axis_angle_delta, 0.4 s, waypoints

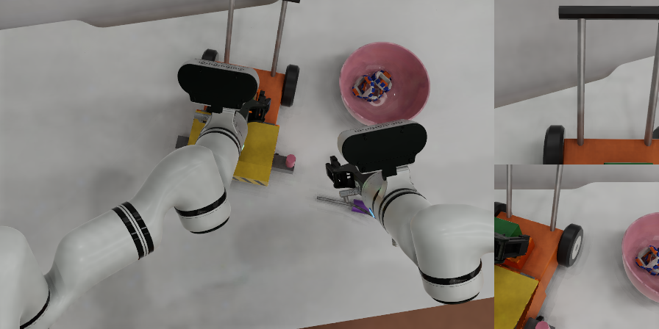R 353 -181 129, 54 3 -84, 7 -100 1, 45. L 489 -34 107, 62 -23 -75, -34 -94 0, 55. Camera 152 9 975, 25 -4 -97, -15 -99 0

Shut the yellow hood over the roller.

right position: 0.0 0.0 0.0; rotation: 0.12 0.47 -0.87 0.1; gripper: 4.5
left position: -0.8 0.4 1.0; rotation: 0.09 0.81 -0.58 0.1; gripper: 5.9
